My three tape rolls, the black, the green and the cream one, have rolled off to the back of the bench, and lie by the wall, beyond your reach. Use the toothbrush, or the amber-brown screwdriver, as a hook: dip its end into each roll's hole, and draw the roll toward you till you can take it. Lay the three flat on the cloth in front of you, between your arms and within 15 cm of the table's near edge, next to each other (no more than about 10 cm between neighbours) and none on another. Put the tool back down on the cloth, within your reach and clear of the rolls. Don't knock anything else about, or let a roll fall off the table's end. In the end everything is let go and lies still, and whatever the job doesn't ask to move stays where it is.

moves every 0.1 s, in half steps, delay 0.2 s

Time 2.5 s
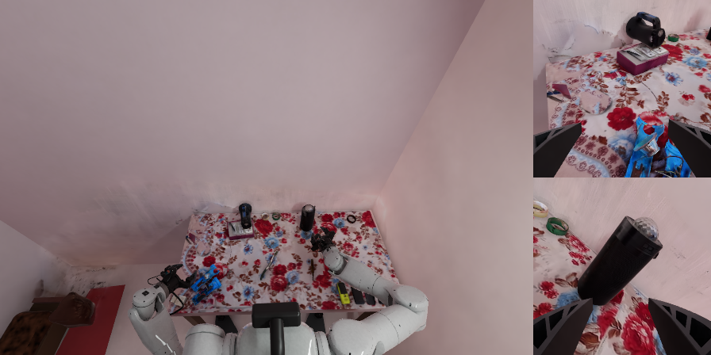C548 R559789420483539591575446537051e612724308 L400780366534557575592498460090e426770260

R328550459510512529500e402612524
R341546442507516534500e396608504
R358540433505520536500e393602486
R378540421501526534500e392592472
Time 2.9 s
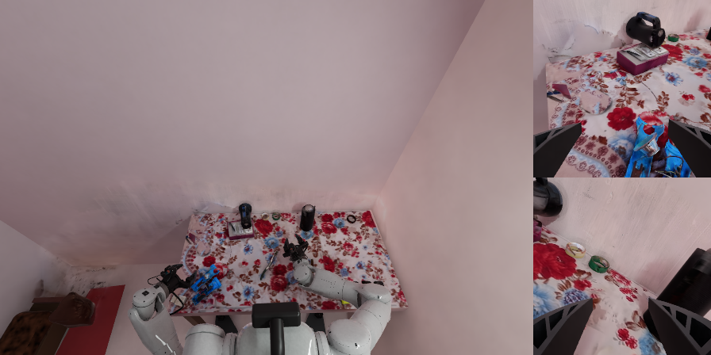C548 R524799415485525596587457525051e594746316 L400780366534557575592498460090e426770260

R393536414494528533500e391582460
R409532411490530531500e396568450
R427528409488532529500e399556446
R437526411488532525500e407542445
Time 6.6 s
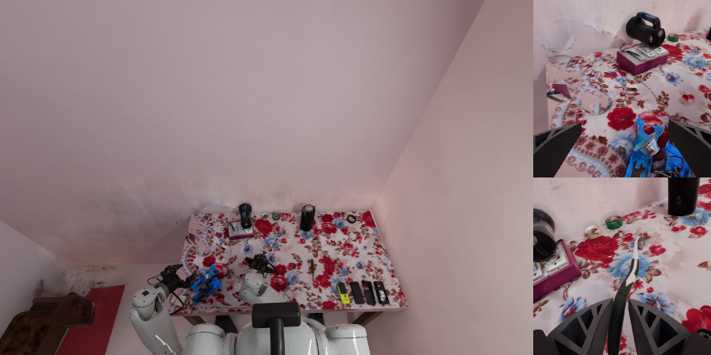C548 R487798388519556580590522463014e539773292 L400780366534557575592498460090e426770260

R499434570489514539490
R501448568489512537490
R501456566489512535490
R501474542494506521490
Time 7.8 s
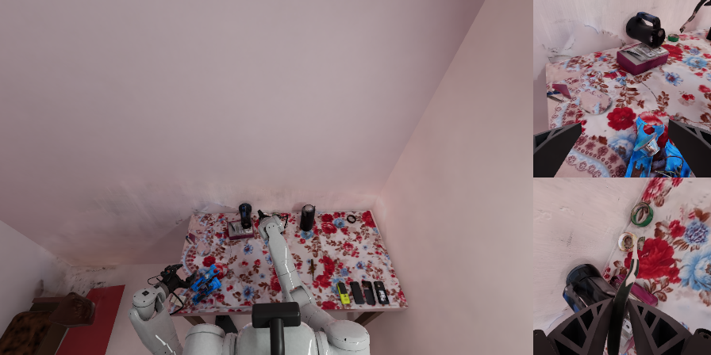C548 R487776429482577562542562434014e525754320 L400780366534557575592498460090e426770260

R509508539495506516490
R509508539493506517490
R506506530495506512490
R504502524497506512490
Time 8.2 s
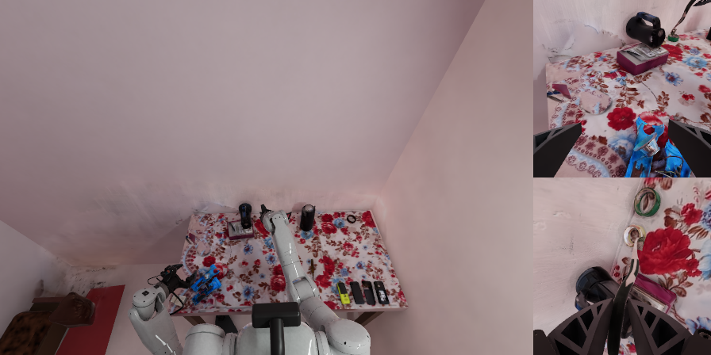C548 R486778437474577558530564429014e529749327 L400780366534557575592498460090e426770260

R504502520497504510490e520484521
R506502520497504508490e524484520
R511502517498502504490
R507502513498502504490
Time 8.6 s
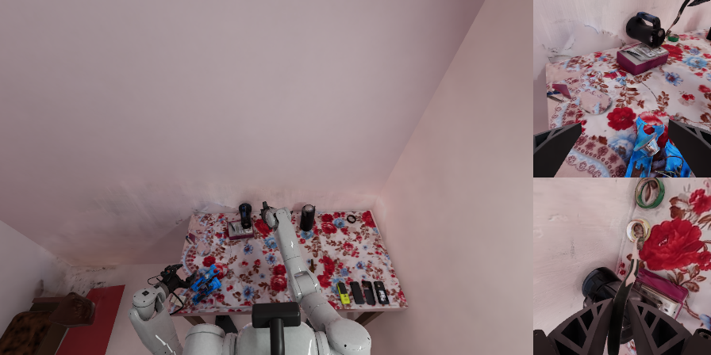C548 R486779441468576557522564426014e531745331 L400780366534557575592498460090e426770260

R505500514498502504490
R503500514498502506490
R505500514498502506490
R507500510
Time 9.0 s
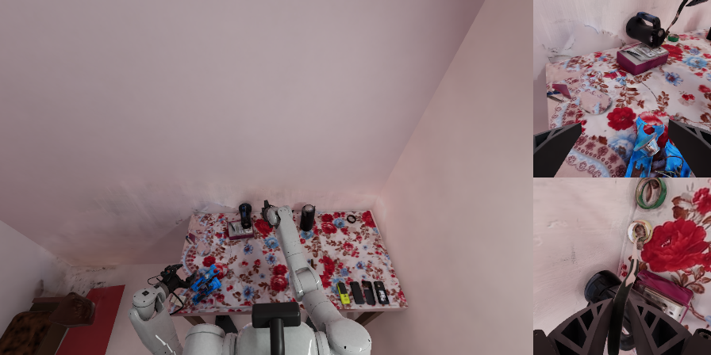C548 R486780443467576556519563425014e532743333 L400780366534557575592498460090e426770260

R504498506
R502496504
R502496502e510502503
R502496502e510502503
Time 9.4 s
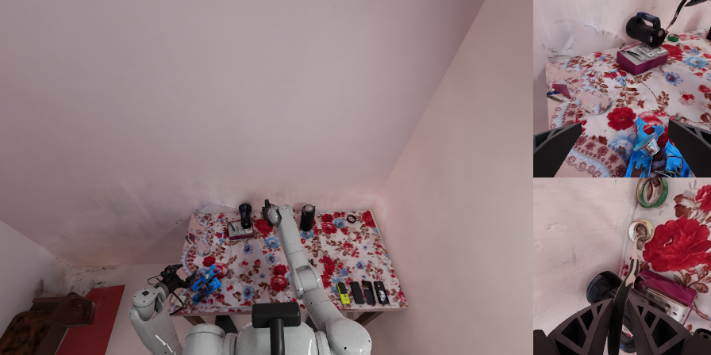C548 R487780445465576555517563424014e532741334 L400780366534557575592498460090e426770260

R506498504
hold
hold
hold
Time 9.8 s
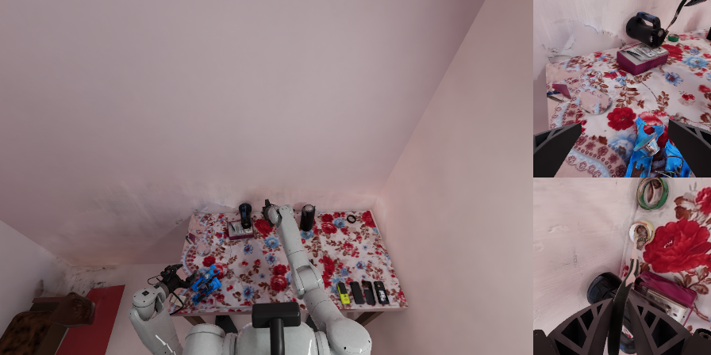C548 R487780445465576555517563424014e533741334 L400780366534557575592498460090e426770260

hold
hold
hold
hold
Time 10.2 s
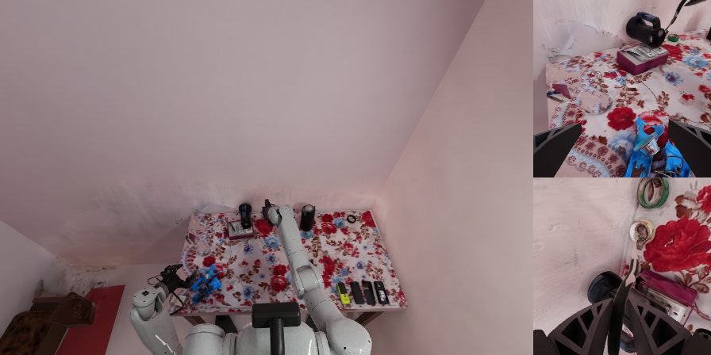C548 R487780445465576555517563424014e534741335 L400780366534557575592498460090e426770260

hold
R505516514
R510530527
R512544519
R505546510
R499530490
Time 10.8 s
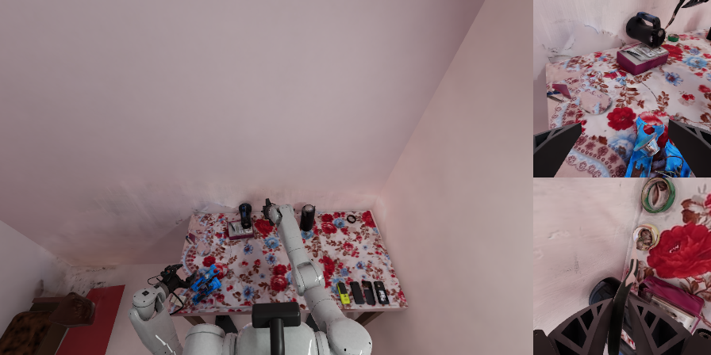C548 R488783449465575556517564425014e534738336 L400780366534557575592498460090e426770260

R498510476496500498490
R500502468
R497500464496500498490
R496502446494500496490e510548469
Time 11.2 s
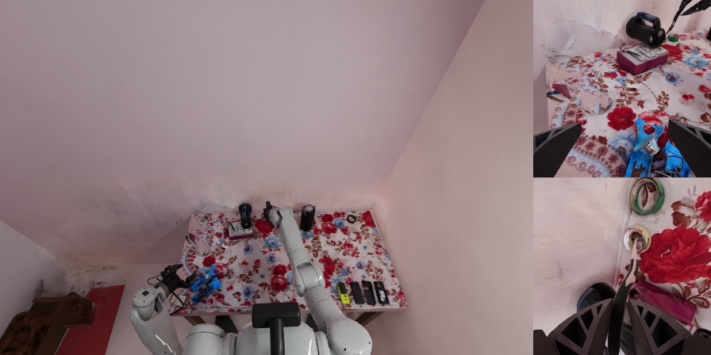C548 R488787447466576555517563424014e534740335 L400780366534557575592498460090e426770260

R495498434494500494490
R496502448496498494490
R496498450496498496490
R499500436494500496490
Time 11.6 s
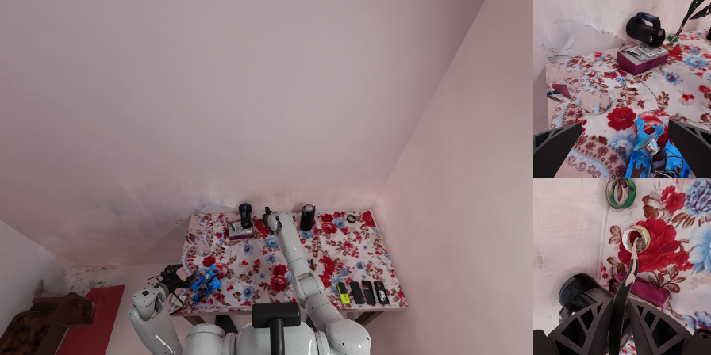C548 R488787436468580551518558421014e536750329 L400780366534557575592498460090e426770260

R498502448
R496500448496500496490
R497502436494500494490e516528475
R494502448496498496490e519520483
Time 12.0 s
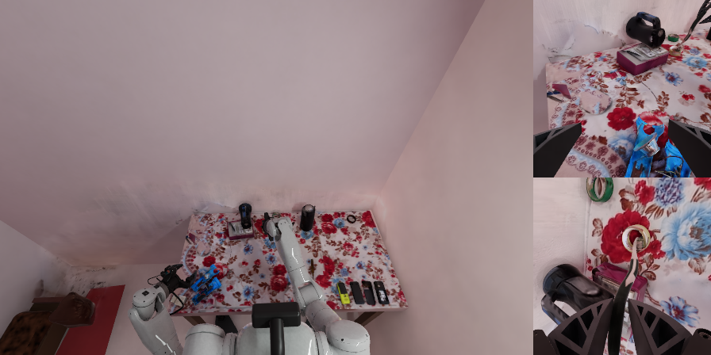C548 R487787425470582548520555419014e536756323 L400780366534557575592498460090e426770260

R500502448496498494490
R499502436492500497490
R496502448494500498490
R498502450496500496490
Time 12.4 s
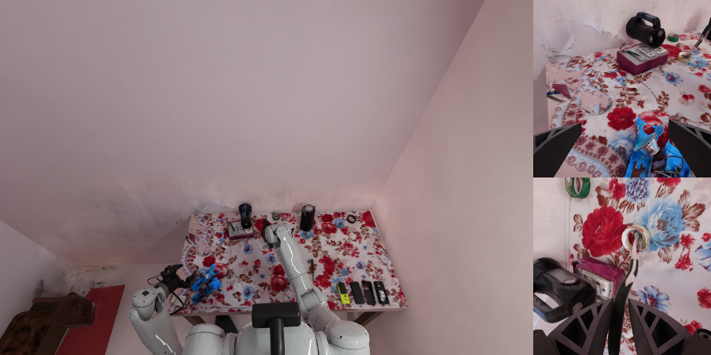C548 R487787415472585545521551417014e538760319 L400780366534557575592498460090e426770260

R497502436494500494490
R496502448494500496490e592492527
R511504455497498490490
R506500447495498492490
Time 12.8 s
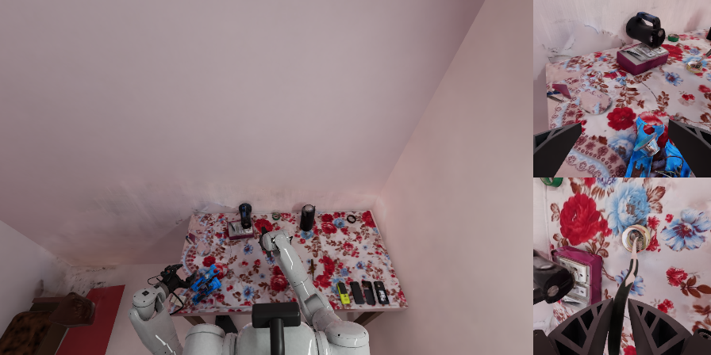C548 R485787401473588540521546414014e545762317 L400780366534557575592498460090e426770260

R506502451497496492490e573462534
R506502475
R506466494
R502430500
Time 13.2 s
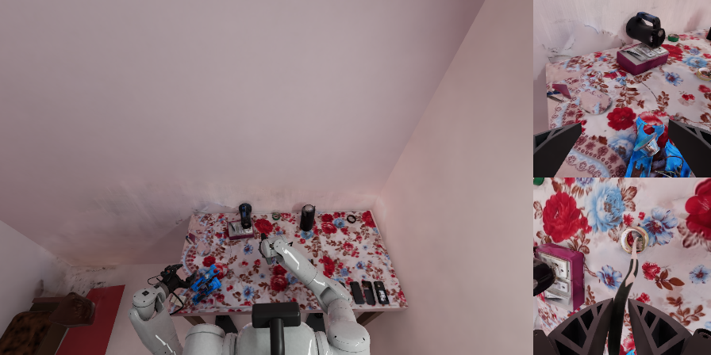C548 R485787391476590537523542413014e562756325 L400780366534557575592498460090e426770260

R503448508e530438546
R504486506e511474517
R504504500
hold
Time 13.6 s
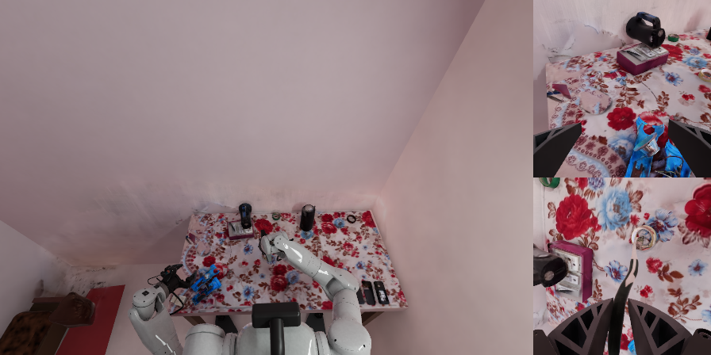C548 R485778391476590537524543413014e568746332 L400780366534557575592498460090e426770260

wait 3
R501498516502504502490e496500500
R509488560509508507490e492504501
R519476613515516517490e484508497
R536474650518522525490e476512496
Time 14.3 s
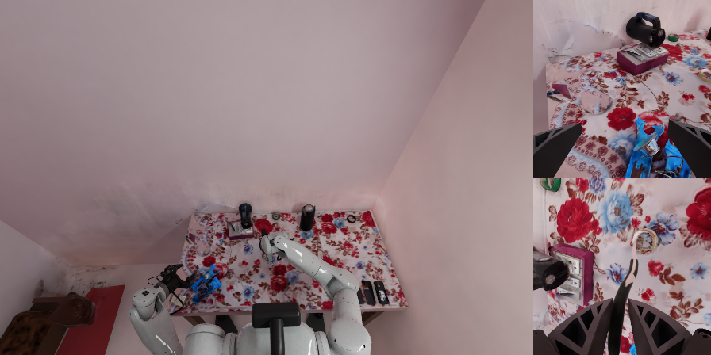C548 R486778394476589539522545413014e568746332 L400780366534557575592498460090e426770260

R553482662516526529490e471516494
R570498657514530531490e471516494
R577516634512530531490e473516492
R574532607510526529490e477516492
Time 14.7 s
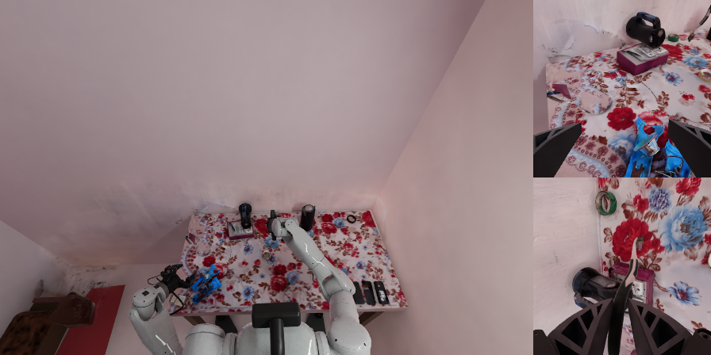C548 R493773421470579554504557418014e564748331 L400780366534557575592498460090e426770260

R560536574506520524490e481512493
R535528539501514516490e488508495
R509512511501506508490e492504497
hold
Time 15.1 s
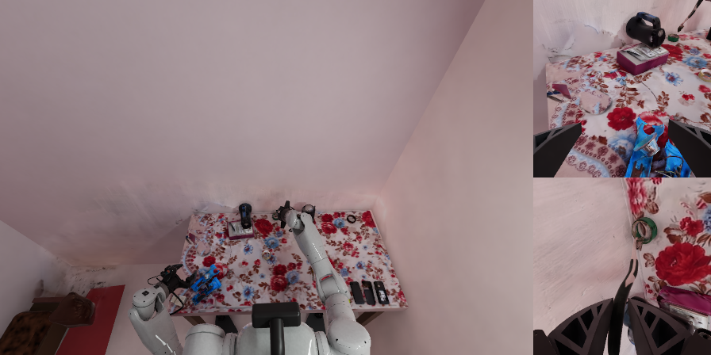C548 R509778446466566567476563426014e560751330 L400780366534557575592498460090e426770260

R496498498
R496496500
R496498500
hold
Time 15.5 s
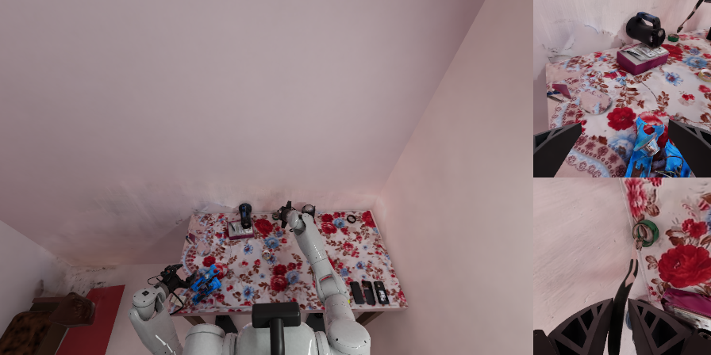C548 R510779447466566568473562426014e559751330 L400780366534557575592498460090e426770260

hold
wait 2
R498518504
R499536510
R501548510
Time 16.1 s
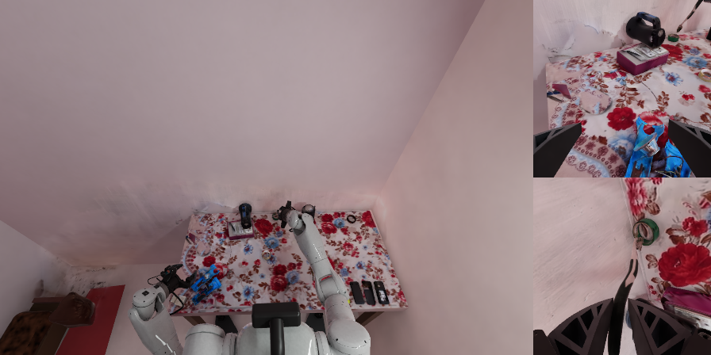C548 R510779447466565568473562427014e559751330 L400780366534557575592498460090e426770260

R501546510
R500526494
R500508476498504500490
R505500463
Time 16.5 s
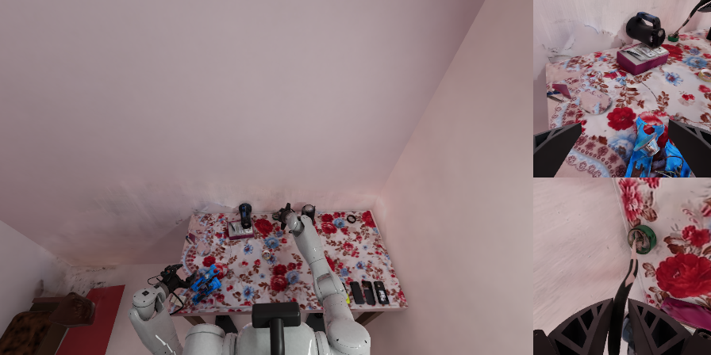C548 R510787449466565568473562427014e557752329 L400780366534557575592498460090e426770260

R507500459500504500490
R508504445500508498490
R507504431500510498490
R503502432500506500490
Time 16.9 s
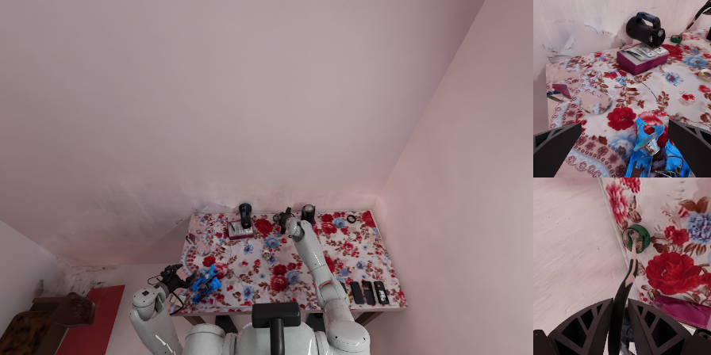C548 R510787441468565569470562427014e560757324 L400780366534557575592498460090e426770260

R505502431500506500490
R507504429500508500490
R503506430500508500490
R505504429500508498490
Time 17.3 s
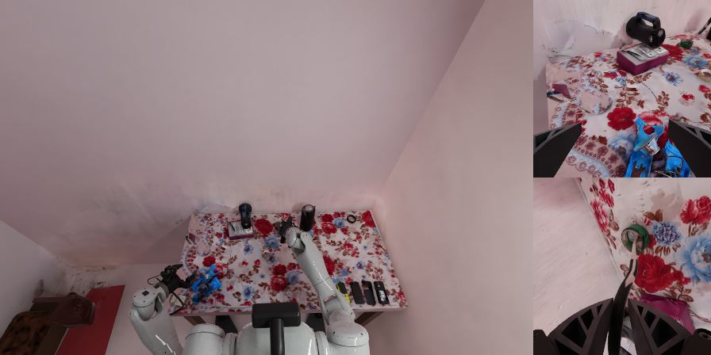C548 R511787429472565570466562429014e564764314 L400780366534557575592498460090e426770260

R504504427500508498490
R503504432500506500490
R503506432500506500490
R507504429500508500490e495522434
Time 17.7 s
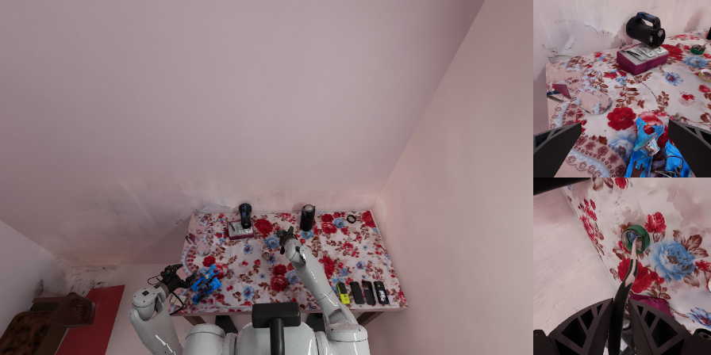C548 R512788413478565572461562432014e567769302 L400780366534557575592498460090e426770260

R503504430498508500490e485522433
R499504430498508502490
R500502428500508502490
R503504432500508500490e484512429
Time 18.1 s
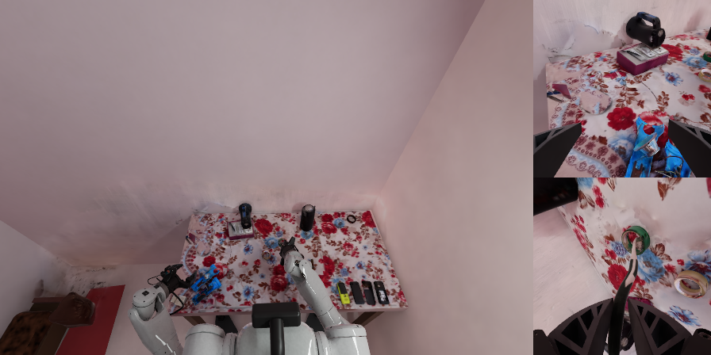C548 R513789401482566573458562434014e567773291 L400780366534557575592498460090e426770260

R503504432500508500490e474510422
R499502432498506502490
R501502440498506502490
R499502458e470500444
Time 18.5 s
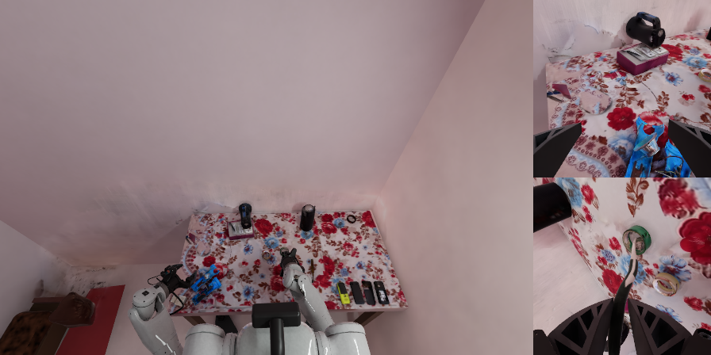C548 R514789386487565575454563437014e565775276 L400780366534557575592498460090e426770260

R498468480e464504481
R498432494
R500444504
R498480502e490502505
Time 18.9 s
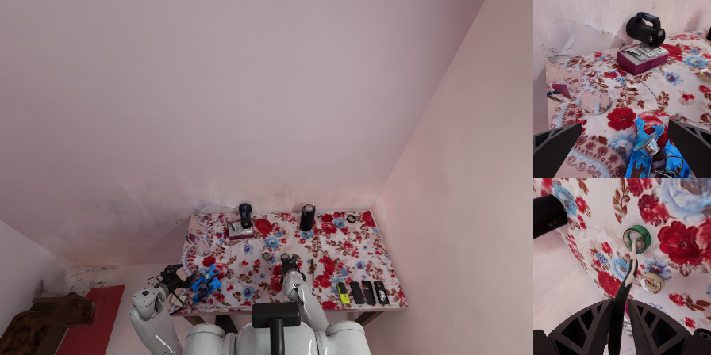C548 R514785379488566574452561437014e561775268 L400780366534557575592498460090e426770260

Re490502495
hold
hold
hold
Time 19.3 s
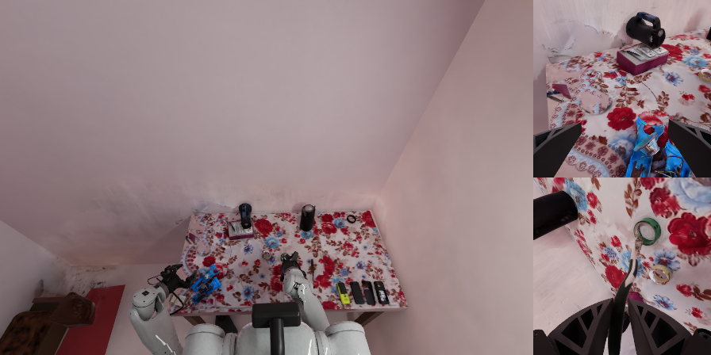C548 R514780379488565575452562438014e560775271 L400780366534557575592498460090e426770260

R507502508500502498490e498500504
R526508530502506494490e499500516
R559512562503512490490e501502534
R591514589505518486490e504500548
R623512611505522484490e505498562
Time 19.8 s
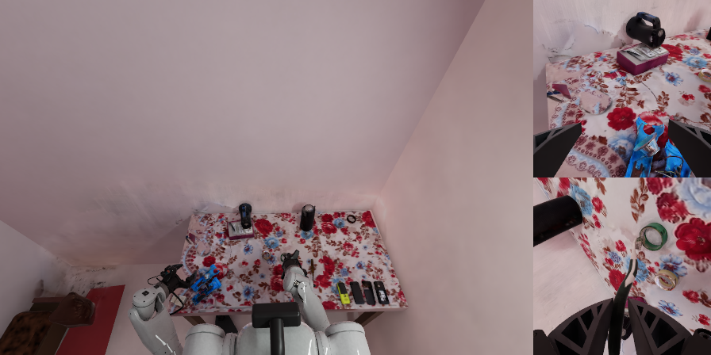C548 R518781383492565575452564440014e560776274 L400780366534557575592498460090e426770260

R652506623505526486490e506494574
R678498627505532490490e508488582
R696494621504536494490e509482588
R705488608504536500490e509474592
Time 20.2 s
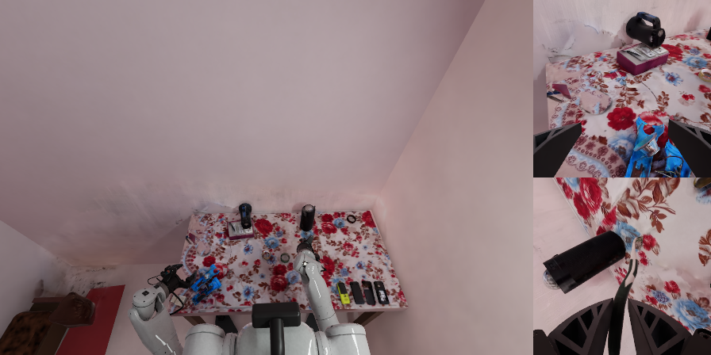C548 R544783406511562578449571450014e561774286 L400780366534557575592498460090e426770260

R706484594504536506490e509468590
R699486577505536514490e509462590
R675490563506532522490e510456583
R652496550506528528490e510452577
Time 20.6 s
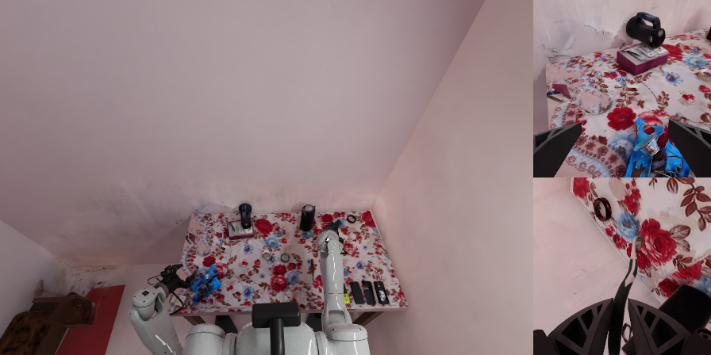C548 R585780428529560575438571467014e563769304 L400780366534557575592498460090e426770260

R624498541508522529490e509452567
R593504535510518529490e508454558
R564506529510514527490e506458548
R542506525508510525490e505464538
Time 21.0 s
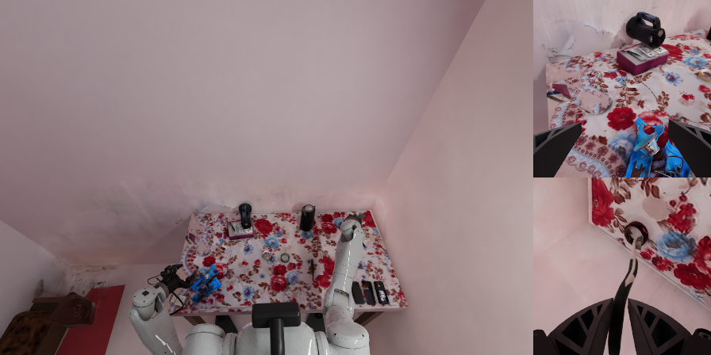C548 R614779438531561573421559484014e564760319 L400780366534557575592498460090e426770260

R524504520508508519490e504472528
R513502513505504512490e503484516
R504502506e502492506
hold
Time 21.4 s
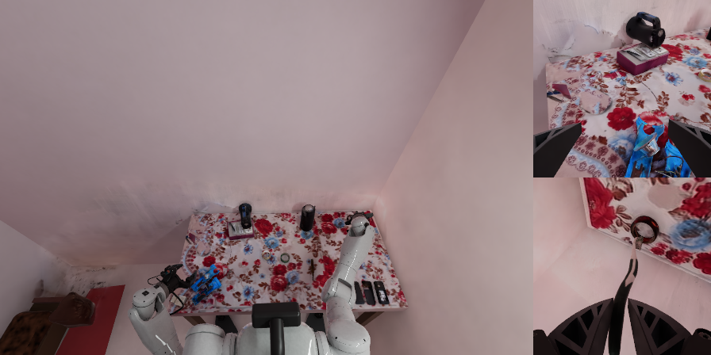C548 R621780443526561574412547493014e565754326 L400780366534557575592498460090e426770260

hold
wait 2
R502518504
R503538508
R501550508
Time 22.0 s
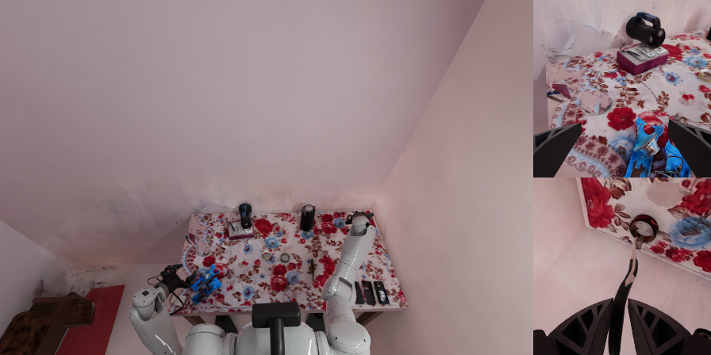C548 R622780443525562575411545493014e565753327 L400780366534557575592498460090e426770260

R501548510
R496528496498498500490
R488510481496498498490
R484504471494496494490
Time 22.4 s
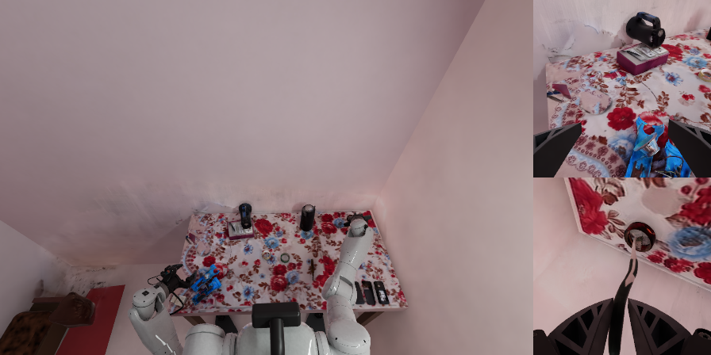C548 R622788445525561575411546493014e566753327 L400780366534557575592498460090e426770260

R474502470494494494490
R468502454491492493490
R461502443491490491490
R468502454493494492490
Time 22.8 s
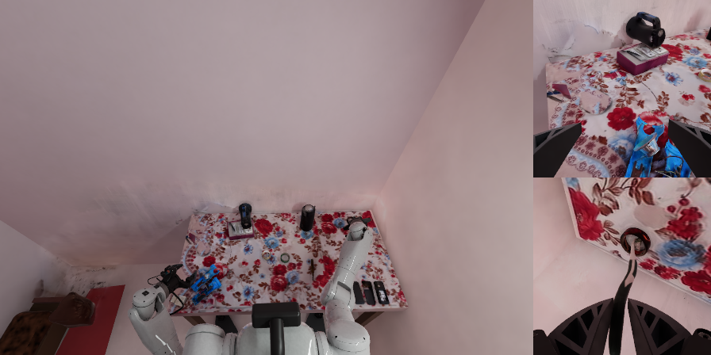C548 R619789439525564573413548488014e564757323 L400780366534557575592498460090e426770260

R468500454494494494490
R462500445491490493490
R471500456491492493490
R469500456491492493490
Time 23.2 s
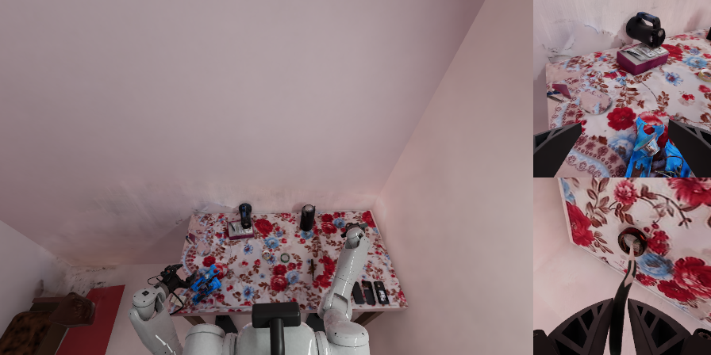C548 R613789428524567571417551480014e561764314 L400780366534557575592498460090e426770260

R464500445491490493490
R468500452494492494490
R468500454494492494490
R464500445491490493490
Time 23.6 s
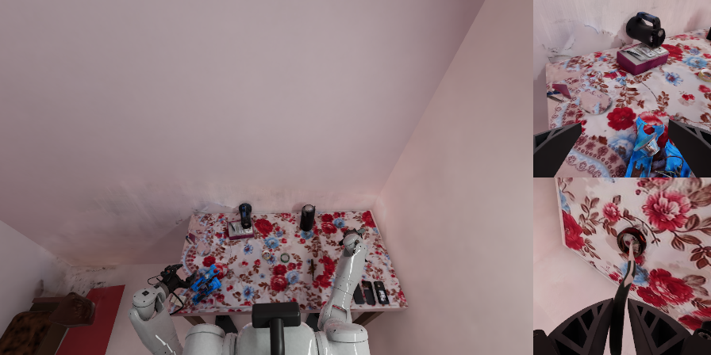C548 R607789418523570568421554471014e560769305 L400780366534557575592498460090e426770260

R470502452494492494490
R470500454494492494490
R468502450492492495490
R471502456494492494490
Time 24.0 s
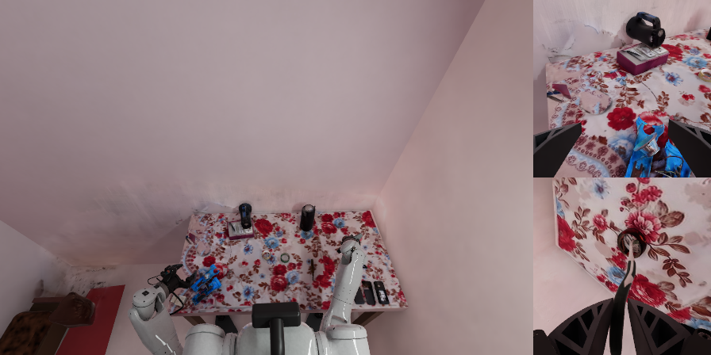C548 R601789408522572565425556464014e560772297 L400780366534557575592498460090e426770260

R480502475496496496490
R489466491
R494432498
R502442504e531492514
